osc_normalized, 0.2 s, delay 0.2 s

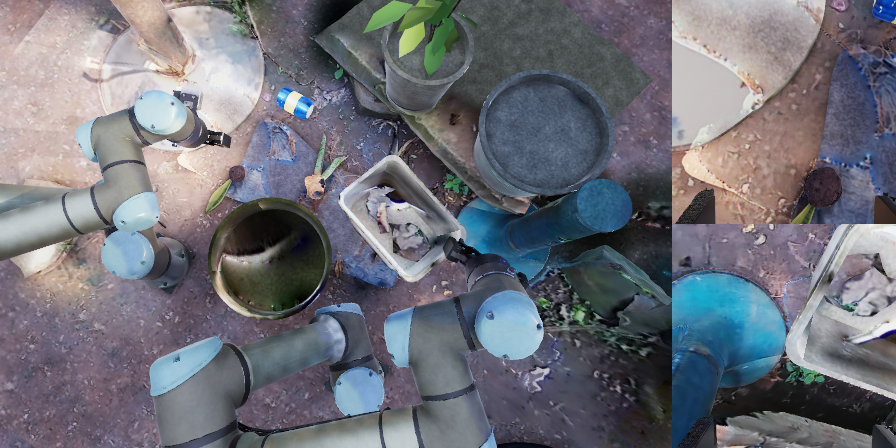R 372 -386 412, 47 2 -88, -2 100 1, 88. L 342 305 249, 19 18 -97, 35 -93 -11, 87. Camera 152 -204 1180, 17 12 -98, 49 -87 -2

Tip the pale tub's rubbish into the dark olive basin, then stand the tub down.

[0.000, 0.000, 0.000, 0.000, 0.000, 0.000, -1.00, 0.014, 0.139, 0.256, 0.000, 0.000, 0.000, -0.99]
